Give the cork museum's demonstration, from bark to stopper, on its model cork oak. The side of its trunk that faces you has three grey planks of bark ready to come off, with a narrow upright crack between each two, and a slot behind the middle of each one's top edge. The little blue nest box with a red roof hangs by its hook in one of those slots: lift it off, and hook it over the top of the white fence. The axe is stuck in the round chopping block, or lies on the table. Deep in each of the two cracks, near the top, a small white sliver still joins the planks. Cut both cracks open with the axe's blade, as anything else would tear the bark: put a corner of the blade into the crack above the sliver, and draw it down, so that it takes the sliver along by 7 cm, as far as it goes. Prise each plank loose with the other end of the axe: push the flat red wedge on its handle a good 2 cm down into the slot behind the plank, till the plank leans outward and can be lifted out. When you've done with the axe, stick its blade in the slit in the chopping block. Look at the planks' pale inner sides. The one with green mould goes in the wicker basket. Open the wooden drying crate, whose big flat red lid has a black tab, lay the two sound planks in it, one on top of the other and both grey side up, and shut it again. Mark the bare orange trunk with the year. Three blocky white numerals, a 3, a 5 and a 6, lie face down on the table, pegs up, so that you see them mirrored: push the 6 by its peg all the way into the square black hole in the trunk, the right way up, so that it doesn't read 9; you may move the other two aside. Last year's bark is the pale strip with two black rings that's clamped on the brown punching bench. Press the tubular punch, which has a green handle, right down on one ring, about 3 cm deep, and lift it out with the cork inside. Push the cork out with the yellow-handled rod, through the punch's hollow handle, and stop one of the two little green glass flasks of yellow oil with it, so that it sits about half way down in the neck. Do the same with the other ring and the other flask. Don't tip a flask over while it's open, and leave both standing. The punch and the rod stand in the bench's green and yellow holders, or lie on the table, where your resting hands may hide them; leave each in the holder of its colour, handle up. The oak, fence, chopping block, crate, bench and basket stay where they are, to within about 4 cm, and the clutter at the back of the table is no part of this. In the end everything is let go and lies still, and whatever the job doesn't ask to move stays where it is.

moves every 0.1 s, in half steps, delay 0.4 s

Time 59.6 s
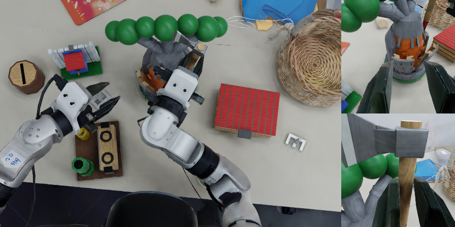C576 R515672326547501588587514453014e529690261 L473681309571532562566500425032e415668241

R496514500
R496518498e487514483
R494522498e484516479
R498520498
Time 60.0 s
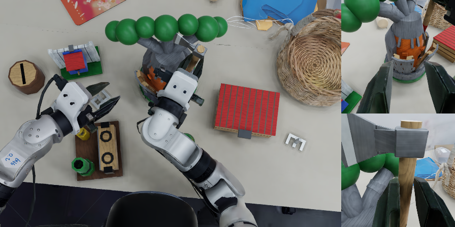C576 R515675326547501588587514453014e527692258 L473681309571532562566500425032e415668241

R498514500
R498510498
R496508498
R494506498
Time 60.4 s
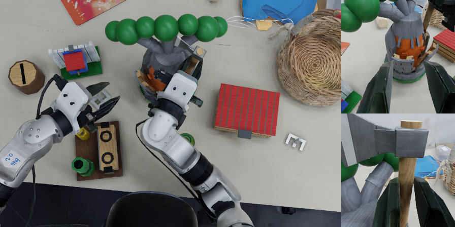C576 R514678326547501588587514453014e525694256 L473681309571532562566500425032e415668241

R494506498
R494508498
R496506498
R496506498
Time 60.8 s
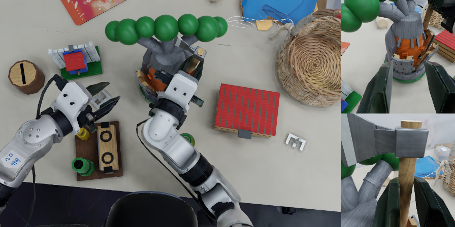C576 R515678326547500588587514453014e525694255 L473681309571532562566500425032e415668241

R496506498
R496506498
R498506498
R498504498
R500504500
R500504500
hold
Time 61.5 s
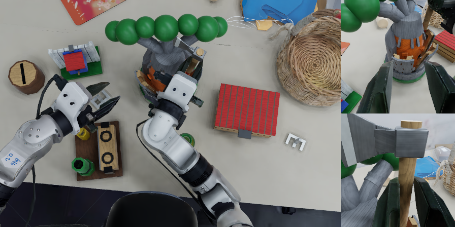C576 R515678326547500588587514453014e525694255 L473681309571532562566500425032e415668241

hold
R500480500
R500458500
R502438500
R504422500
R504446496513490485490e506500502
R501470492520478468490e537518483
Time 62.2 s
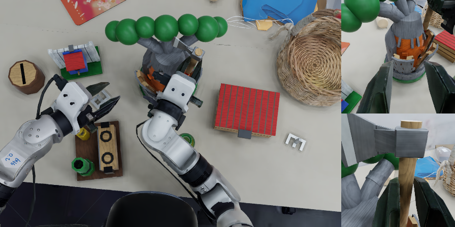C576 R514678326546500589588513454014e525694255 L473681309571532562566500425032e415668241

R501482484528470452490
R491476483534466447490
R476478476538458441490 L512496493513514511506
R472480470539454435490 L523494488528530522506
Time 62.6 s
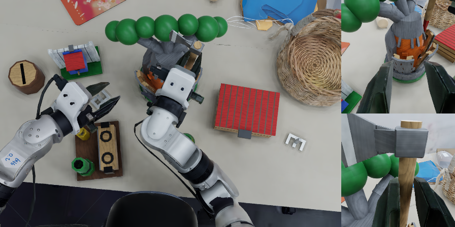C576 R514672325543500590590507457014e526692257 L473681309571532562566500425032e415668241

R469480464541452431490 L535492479545546533500
R465478461539450431490 L538494473551554538500
R467478458539450431490 L538496469555558542500
R467480456539450431490 L538498467557560542500
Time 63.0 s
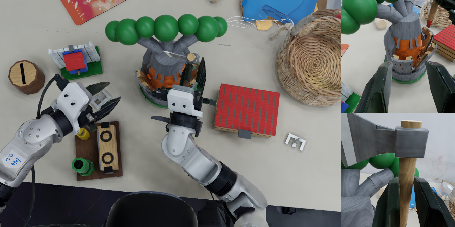C576 R514674323518477595594477476014e541695252 L474680308573532560562504422036e416668242

R468484454539450431490 L535502465557560542500
R470488454539452429490 L533504463557560542500
R472488454539452429490e540444495 L529506464557558542500
R474492454537452427490e532444498 L527508464557560542500
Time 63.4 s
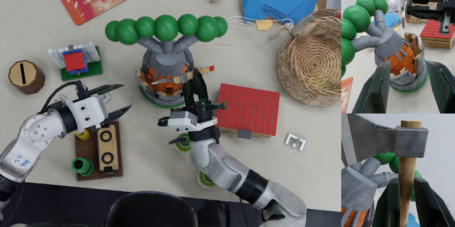C576 R510675318482462591583444493014e556690248 L480678304583532546535536413037e416668245

R478492454537452427490 L527510462557560540500
R485488455541454427490 L525510462557560540500
R484496453539454427490 L523512462555558540500
R486506451536454425490 L521510464555558540500
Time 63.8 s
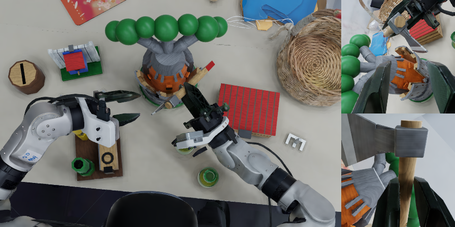C576 R505678309437467570547412501014e566678246 L487676298588540526487572432037e419670251

R492510452536456425490 L518512471547548535500
R497512454536456425490 L514514475538540527500
R501516456536456425490 L507512485521524516500
R503518458536456425490 L503508492509512507500
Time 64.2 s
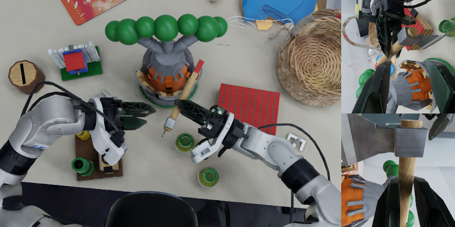C576 R501679301410490542505401489014e569668248 L492676292584553511451583472037e423670258

R509520457538458425490 L500506498
R511522457539458427490 L502504498
R511518465533462437490e485476519
R512514473530468448490
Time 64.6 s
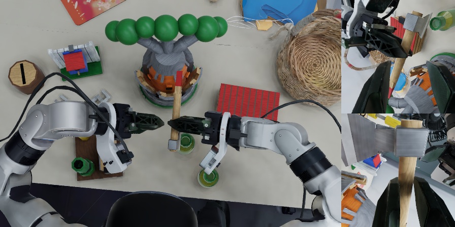C576 R499683291405527516469412465014e569660250 L494677288578562506437578502037e427669263

R513506481529472456490
R513500487531474460490
R508496493520484474490
R506494502511494487490
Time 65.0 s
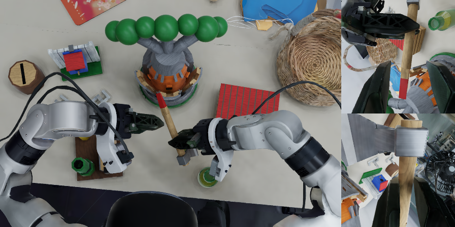C576 R500689283421562501450438440014e567654254 L494677288578563506437578502037e427669263

R505488510506502498490
R501484510
R501482510504502502490
R501482510504502504490
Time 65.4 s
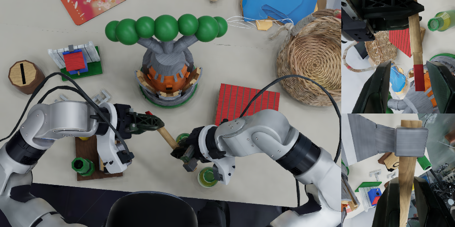C576 R502691279436577499449457425014e564652257 L494677288577563506437577502037e427670263

R501484508
R498488506
R500496504
R500498502
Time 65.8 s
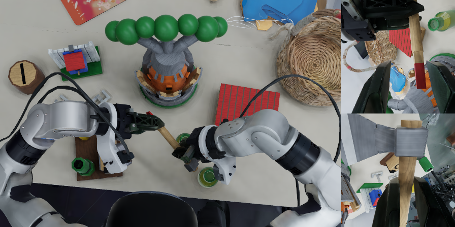C576 R502691279437578499449458425014e564652257 L494677288577563506437578502037e427670263

hold
hold
hold
L510510497
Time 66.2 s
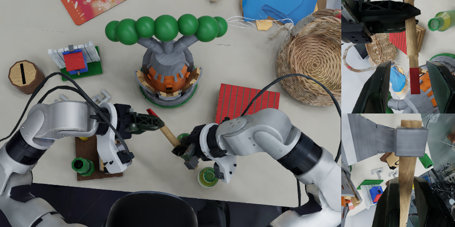C576 R502690280436577501449458425014e564651257 L494677288577563506437578502037e427670263

L520520496500498500500
L524526496
L514520497
L512516499498496502500
L510516499
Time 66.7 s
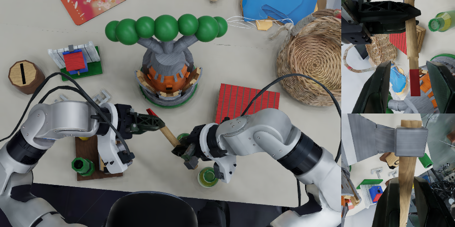C576 R502690280436577501449458425014e564651257 L495678288578563505437578502037e427670263

L512518497
L512516497
L512516497
L512516497
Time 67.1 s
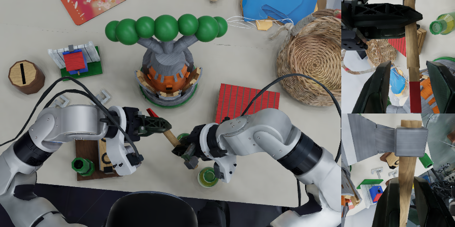C576 R502690280436577501449458425014e564651257 L498681287577563506437577501037e428672264

L508514497500498500500
L506508498
L502506500
L502504500500498500468
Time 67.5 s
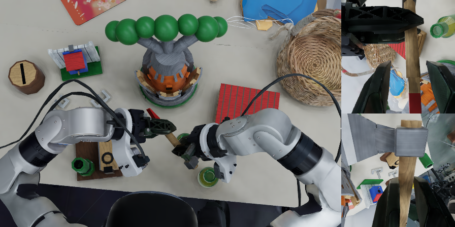C576 R502690280436577501449458425014e564651257 L500683287577563506437577500037e429673264

L500502500500498500468
L500502500500498500481
L500500498500500500493
L500500498500500500493
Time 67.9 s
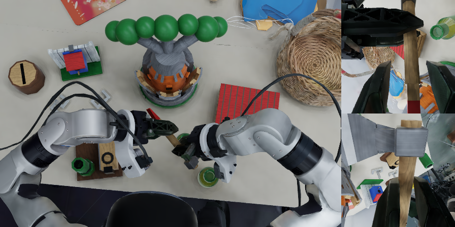C576 R502690280436577501449458425014e564651257 L501684287577563507437577500037e430674264

L500500498500500500492
hold
hold
hold
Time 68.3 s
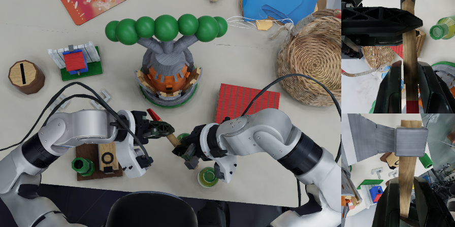C576 R502690280436577501449458425014e565651257 L501684287577563507436577499014e430674264

hold
R500500500502500500520
R500500500502500500520
R500500498500500498515
R504504498
R502502496
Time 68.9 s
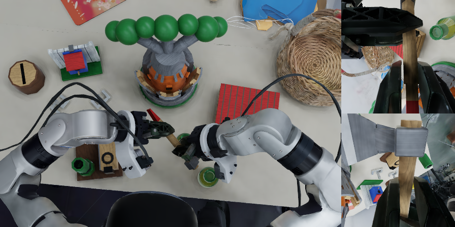C576 R502690280436577501449458425016e565651257 L501685287577563507436577499014e429674264

R500502494
R500502496
R520476496
R542452497
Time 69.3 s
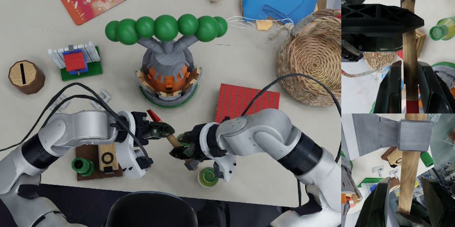C576 R502689281436577502448459425032e565651257 L501685286577563507436577499014e429674264

R536456499 L476512526495480492490
R516478501 L452522552493460483490
R502496502 L434508575490440471490
R502498504 L430482586489432463490
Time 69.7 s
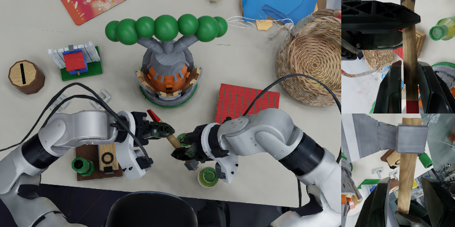C576 R504688280437577501448458425032e565650256 L501685286577563507436577499014e429674263

R502498504 L434442585486428453490
R500498504 L438418579482428447490
L445396566479430439490
L444392554477432438490e493502483
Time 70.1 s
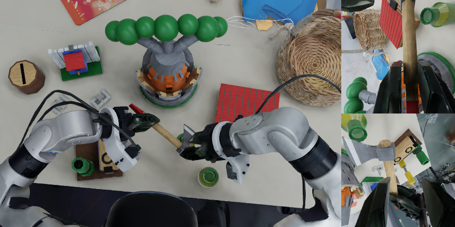C576 R507684279436577500449457425032e566648254 L492689295579557522447582478014e424676256

L440398549477430438490e497506488
Re500488496 L433408545477430440490
Re500488494 L421442542476428444490
L415470537472428446490
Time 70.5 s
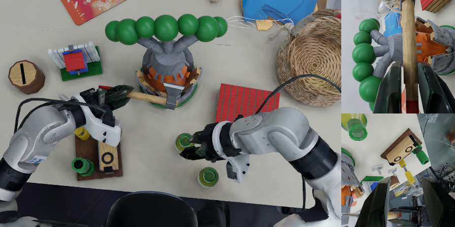C576 R507684280436577500449458425032e566648254 L482679307578541548482587455014e420675250

R500506496 L404510529470428450490
L397542520466426454490
L392564508467428458490
L392576498465430461490
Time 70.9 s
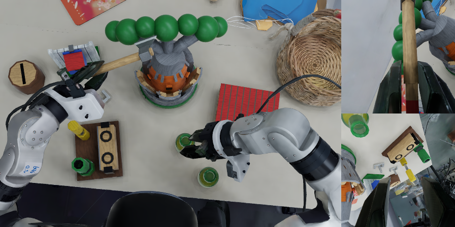C576 R507683280436577502449459425032e566646253 L469664316560523577541574447014e420676248

L393582490465432463490
L394582484465434465490
L396584476465436467490
L398582474467438466490
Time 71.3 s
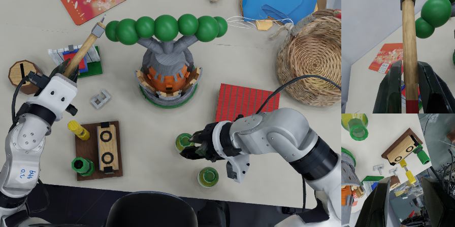C576 R507684280436577501449458425032e566646253 L452671319530527591580546460014e423683248

L410576473470444470490
L426570472472452470490
L440558474478460472490
L446554476480462473490
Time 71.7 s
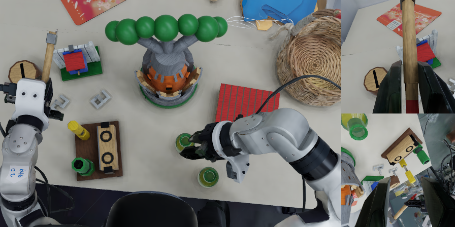C576 R507683280436577501449458425032e566646253 L436684317503541591597522486014e428691248

L469534484487476485490
L490516495494490494490
hold
L504496504
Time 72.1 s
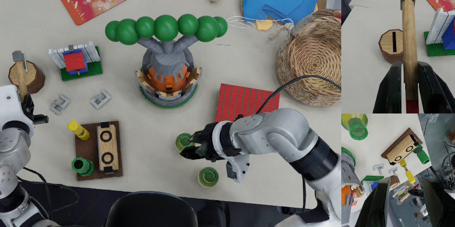C576 R507683280436577501449458425032e566646253 L421697312483558580598505517014e428692245

L506496504
L506496502
L504496502
L502496502
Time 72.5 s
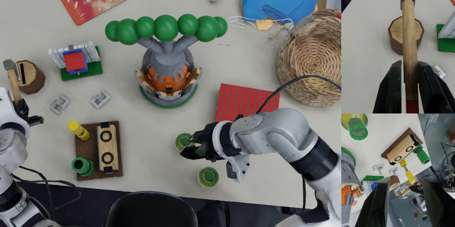C576 R507683280436577501449458425032e566646253 L416701310479564574596499528014e428692245

hold
hold
hold
hold
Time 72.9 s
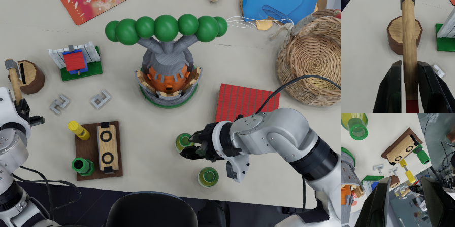C576 R507683280436577501449458425032e566646253 L417701310479564574596499528014e428692245

L494502502490504499490
L490502507480508496490
L492504507479508494490
L502510502487506491490
L506510500494502494490e492492495
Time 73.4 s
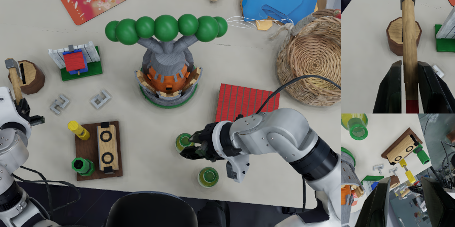C576 R507683280436577501449458425032e566646253 L417701310479564574596500527014e428692245

L504508500
L502512502
L502518502
L500512502e488492479
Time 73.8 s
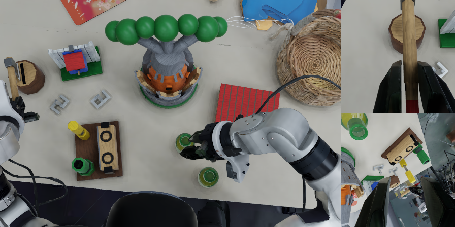C576 R507683280436577501449458425032e566646253 L415701311483571569597501524014e424686246

L498512500e486490475
L502510502
L502514504
L500512502
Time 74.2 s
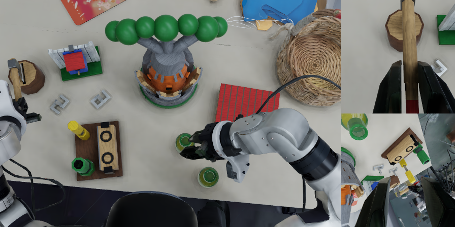C576 R507683280436577501449458425032e566646253 L416703311483572568597501523014e423686245

L498512502e493492485
L498514500e491492483
L498512502
L500508502
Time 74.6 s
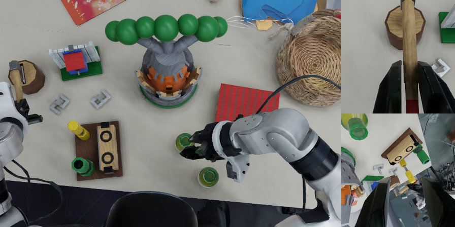C576 R507683280436577501449458425032e566646253 L416706311483571568597501523014e421685242

hold
hold
hold
hold
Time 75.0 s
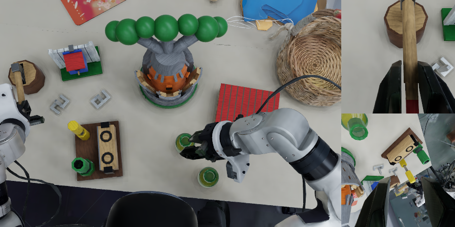C576 R507683280436577501449458425032e566646253 L416708311483572568597501523014e420684240

R507504508491516513516 L498500500502500498525
R513508513480532524516 L498500500502500498525
R517512519471548534509 L499486486500500500519
R513510517467552541500 L504474472
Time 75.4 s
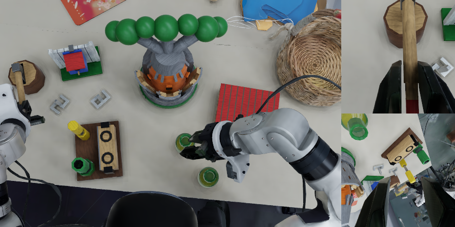C576 R507683280436577501449458425032e566646253 L416709311483571568597500523014e420684239

R518512523463560547500 L511466461
R520512525462566551500 L513460463
R520510527460570555500 L512474475
R522508528460572555500 L509486487e489482485
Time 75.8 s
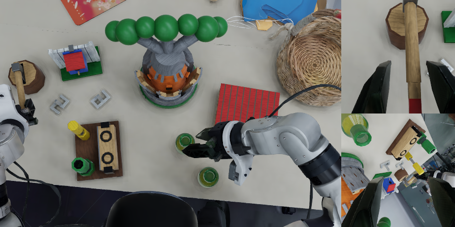C576 R510686282428569506441443442047e569648248 L415707310483571569597500524037e420684239

R522510528460572555500 L506498496e491484487
R526512528460572555500
R528516526460572555500 L506500502
R532518526458574555500 L504502500
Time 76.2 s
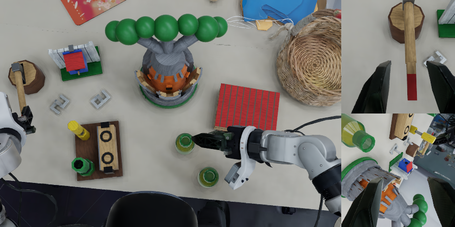C576 R515689286417550525445418483047e573651240 L416702305483571569597500524037e419683236

R536520521458574553500
R538522521458576553500
R539524517458576553500
R539528515456576554500
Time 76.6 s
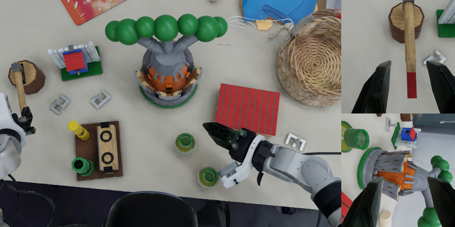C576 R520692291421533551475406523047e574652235 L417701305483570569597500524038e418681235

R541532511454574554500
R541534507454574554500
R542534501454574554500e504520494
R540536497454572554500e502522496
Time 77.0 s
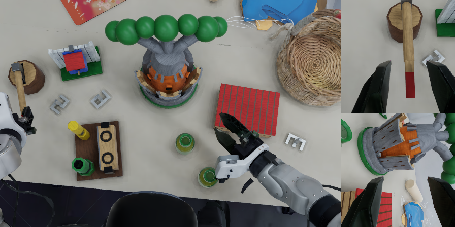C576 R526695296440526576520413545047e575653233 L417701305484571569597500523038e418681235

R536524497460572555500
R532518498462572553500
R530528478458572553500
R526532468456572554500
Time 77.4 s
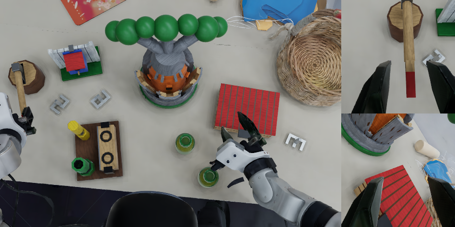C576 R534701297469535589565439546047e575655233 L417702305484571569597500523038e418681235

R515530463463564547500
R507530461469554540500
R503526462475546534500
R503528460474544532500
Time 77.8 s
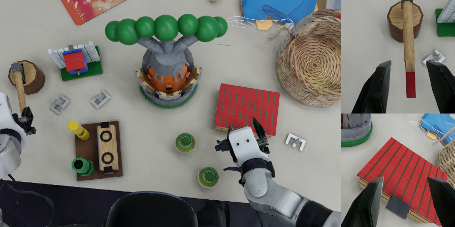C576 R541705296496550587594472521047e575658234 L417702305484571569597500523038e418681235

R498518470484528521500
R497510482491512511500
R495502492
R496502494
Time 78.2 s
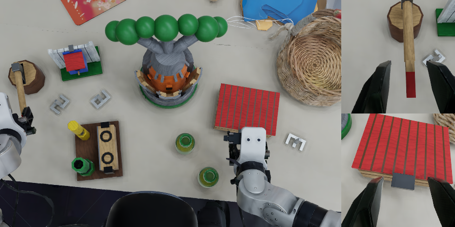C576 R543710290510565575599495491047e575660234 L417702305484571569597500523038e418681235

R496500494
R496500494
R496500496
hold
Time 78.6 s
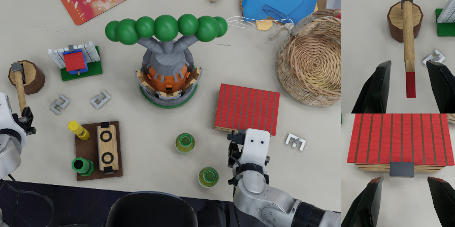C576 R543712288513570571598500482047e575661234 L417702305484571569597500523038e418681235

hold
hold
R503520514
R506538528502502500500
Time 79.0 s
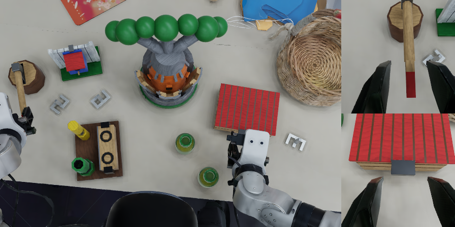C576 R543712287512570570598501482047e575661234 L417702305484571569597500523038e418681235

R508534525
R507516514
R504502504500498496495
R498500502500498500495
R498500502500498500494
R500502500500498500494
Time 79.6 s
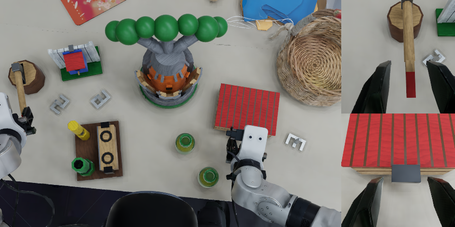C576 R543716291513570570598502481047e574665236 L417702305484571569597500523038e418681235

R502502500500500500494
R500500500500500500494
R502500500500500498494
R502500500500500498494
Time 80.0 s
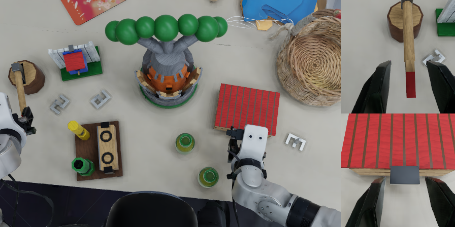C576 R543716291513570571598501481041e574665236 L417702305484571569597500523038e418681235

R500500500500500500494
R500500500500500500494
R500500500502500500494
R500500500500500500495
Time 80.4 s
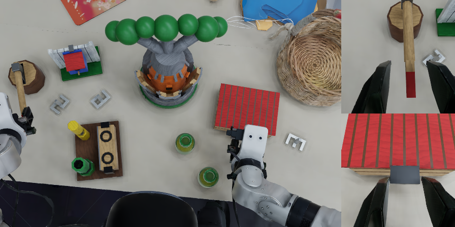C576 R543716291512570570598501482033e574665236 L417702305484571569597500523038e418681235

R500498502502500500495
R500500500500500500507
hold
R500478504508500499500
